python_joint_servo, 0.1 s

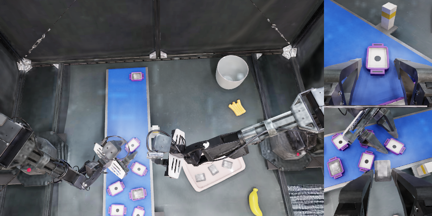R joints 12 7 24 -52 21 68, -38 33 130, 15 71 -68, 97 -24 -3, 28. L joints -29 12 57 -86 -57 24, 14 130 44, 57 -64 -51, -74 -67 1, 53. Camera -238 21 1019, 39 -2 -92, -6 -100 0
right.servo_j([0.212, 0.128, 0.410, -0.900, 0.373, 1.189])
right.gripper.move(0.028)
left.servo_j([-0.510, 0.217, 0.994, -1.492, -0.987, 0.423])
left.gripper.move(0.053)

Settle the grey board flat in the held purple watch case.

right.gripper.move(0.022)
left.servo_j([-0.508, 0.224, 0.996, -1.489, -0.984, 0.421])
left.gripper.move(0.028)
